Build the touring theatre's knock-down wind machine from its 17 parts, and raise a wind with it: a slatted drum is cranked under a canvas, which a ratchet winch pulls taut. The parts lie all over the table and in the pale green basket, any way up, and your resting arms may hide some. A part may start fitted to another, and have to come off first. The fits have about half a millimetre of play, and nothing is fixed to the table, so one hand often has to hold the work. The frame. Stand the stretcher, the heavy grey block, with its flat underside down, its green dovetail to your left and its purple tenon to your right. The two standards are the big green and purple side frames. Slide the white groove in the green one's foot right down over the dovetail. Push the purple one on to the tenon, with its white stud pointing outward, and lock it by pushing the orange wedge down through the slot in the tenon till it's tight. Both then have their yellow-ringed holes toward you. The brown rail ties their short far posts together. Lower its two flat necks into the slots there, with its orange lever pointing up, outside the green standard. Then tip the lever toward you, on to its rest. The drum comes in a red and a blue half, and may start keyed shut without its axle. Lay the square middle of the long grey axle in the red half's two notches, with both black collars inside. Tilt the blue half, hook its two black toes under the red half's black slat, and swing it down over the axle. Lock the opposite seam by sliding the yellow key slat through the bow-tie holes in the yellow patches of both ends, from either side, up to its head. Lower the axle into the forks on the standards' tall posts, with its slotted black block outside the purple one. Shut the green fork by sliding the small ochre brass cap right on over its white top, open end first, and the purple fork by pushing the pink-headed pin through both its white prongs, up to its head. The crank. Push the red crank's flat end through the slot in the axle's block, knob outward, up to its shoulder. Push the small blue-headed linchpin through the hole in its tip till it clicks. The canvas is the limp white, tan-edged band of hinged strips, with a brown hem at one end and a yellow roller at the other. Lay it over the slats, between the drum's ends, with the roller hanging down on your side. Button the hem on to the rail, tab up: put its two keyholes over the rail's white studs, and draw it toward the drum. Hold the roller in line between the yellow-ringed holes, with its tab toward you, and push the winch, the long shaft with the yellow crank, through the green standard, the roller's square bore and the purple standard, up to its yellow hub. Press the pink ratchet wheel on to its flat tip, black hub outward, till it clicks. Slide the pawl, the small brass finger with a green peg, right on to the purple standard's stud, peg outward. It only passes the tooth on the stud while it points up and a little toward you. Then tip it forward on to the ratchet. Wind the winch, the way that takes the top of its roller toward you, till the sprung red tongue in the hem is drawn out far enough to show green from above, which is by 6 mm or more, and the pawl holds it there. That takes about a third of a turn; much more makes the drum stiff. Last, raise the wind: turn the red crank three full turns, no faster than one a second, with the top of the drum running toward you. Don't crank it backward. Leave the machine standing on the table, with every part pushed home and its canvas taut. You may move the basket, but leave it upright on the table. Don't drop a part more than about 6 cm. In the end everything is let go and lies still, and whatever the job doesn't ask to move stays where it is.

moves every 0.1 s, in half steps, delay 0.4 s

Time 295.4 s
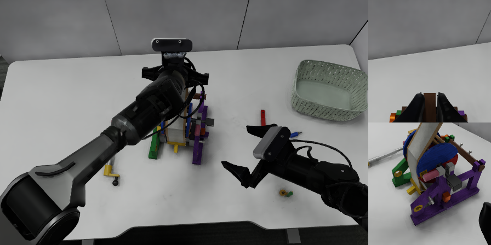C564 R529671314429546553561503579099 L496657362511564576599499486010

L501578523477500501491
L499554514483500499491
L499546508483500499491
L500538506486500499491
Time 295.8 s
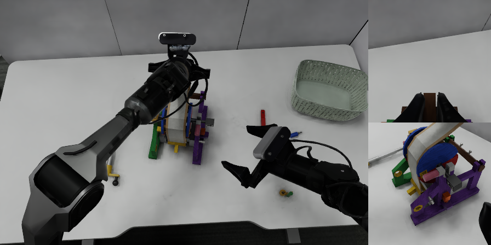C564 R529671314429546553561503579099 L498671371510574567599500486010

L500538506486500499491
L498536504487500498491
L498524504490500498491
L498518507490500498491
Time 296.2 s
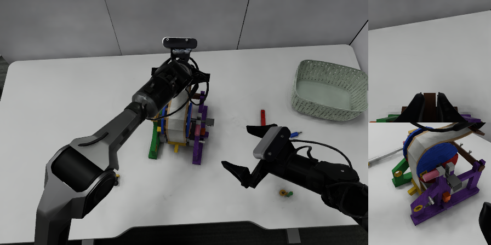C564 R529671314429546553561503579099 L498680372509580560599500486010

L498514507492500499491
L497516508489498499491
L497518508487498500491
L498520507487498500491
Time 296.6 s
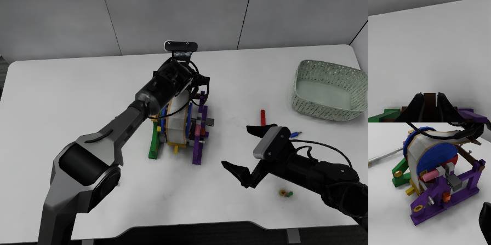C564 R529671314429546553561503579099 L498685372509583555599500485010

L498518507489500499491
L498512504493500498491
L498506504
L498502504
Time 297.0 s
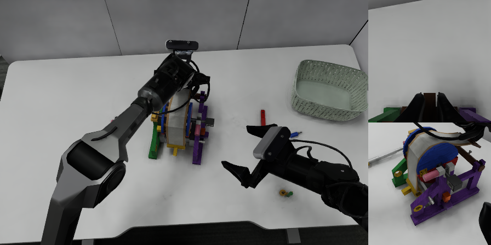C564 R529671314429546553561503579099 L498687373507586550599500486010

L498500504
L498500504
L498500504
L498500504
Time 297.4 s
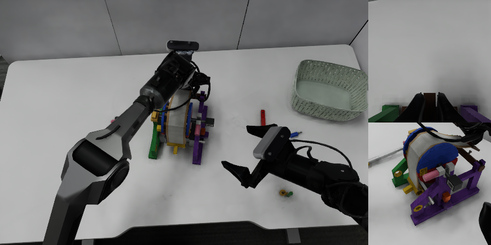C564 R529671314429546553561503579099 L498689373506588547599501486010

L497500503
hold
hold
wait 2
L500504497
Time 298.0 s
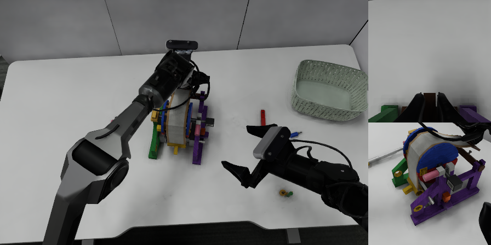C564 R529671314429546553561503579099 L498689373507588547599499486010

L502508493
L501512492
L502506493
L500500494
L499502493
L499504493
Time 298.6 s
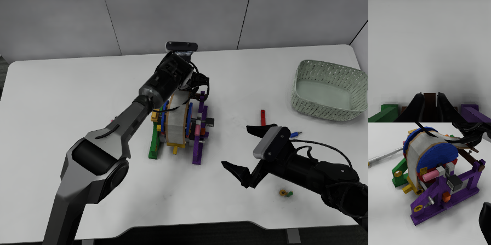C564 R529671314429546553561503579099 L498692372507589545599500485010

L499508493
L499510490
L498512489
L499506493
